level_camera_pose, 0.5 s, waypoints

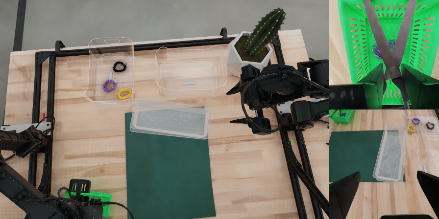R 189 708 225, -68 73 -5, -6 1 100, 80. L -272 894 -64, -1 100 -1, -7 -1 -100, 23. Camera 966, -1 96 29, 100 1 0
R547677306432573495494501600080 L432724234499600499493499400023

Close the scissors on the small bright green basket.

L432724234499600499493499400000
